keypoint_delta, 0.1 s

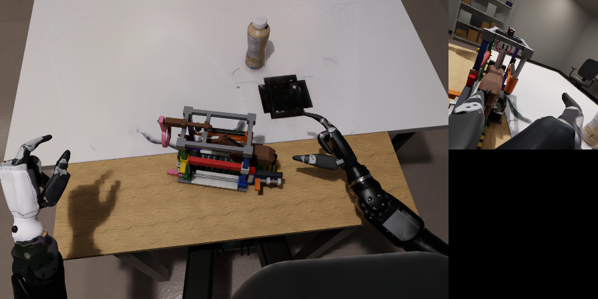R 181 705 387, -96 3 27, 23 -42 88, 91, tips 0 65 174, -2 166 176, -14 100 120, -32 100 120, -50 102 118. L -302 550 280, 54 -1 84, -53 -79 32, 33, tips -1 97 165, -5 146 174, 7 102 116, 26 106 115, 44 111 111. Camera 872, 0 90 45, 100 0 0

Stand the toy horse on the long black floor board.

R494504494502526514506502512t500501500i500499500r500500500 L500500500498496502503504498t500500500i500500500
